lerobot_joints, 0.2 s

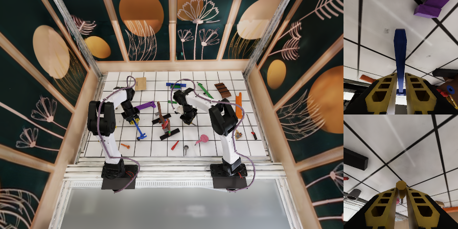R joints 38 120 92 -72 4 -19, 293 -105 50, -11 -16 -98, 82 -57 1, 15. L joints -6 111 77 -68 9 -37, 296 247 49, -23 -13 -97, 52 -86 -1, 12. Camera -182 3 951, 51 1 -86, -1 -100 -1
{"right_j1.pos": 37.6, "right_j2.pos": 120.2, "right_j3.pos": 92.4, "right_j4.pos": -72.1, "right_j5.pos": 3.9, "right_j6.pos": -18.7, "right_grip.pos": 16, "left_j1.pos": -6.1, "left_j2.pos": 111.2, "left_j3.pos": 77.4, "left_j4.pos": -68.4, "left_j5.pos": 8.6, "left_j6.pos": -37.0, "left_grip.pos": 12}

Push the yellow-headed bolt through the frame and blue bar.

{"right_j1.pos": 37.7, "right_j2.pos": 120.6, "right_j3.pos": 92.4, "right_j4.pos": -72.4, "right_j5.pos": 4.1, "right_j6.pos": -18.6, "right_grip.pos": 0, "left_j1.pos": -6.1, "left_j2.pos": 111.2, "left_j3.pos": 77.4, "left_j4.pos": -68.4, "left_j5.pos": 8.6, "left_j6.pos": -37.0, "left_grip.pos": 0}
